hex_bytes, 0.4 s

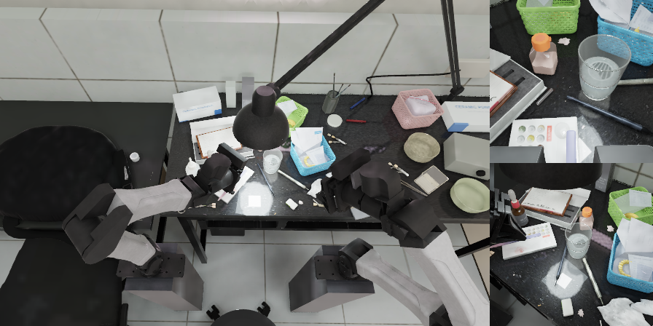R 226 702 330, -46 58 67, 83 0 56, 50. L -18 859 453, 53 56 63, 76 1 -64, 7. Camera 929, 1 86 51, 100 -1 0

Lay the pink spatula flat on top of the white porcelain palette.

80080080080080080053A7E875688D7F77CC7F8FFF
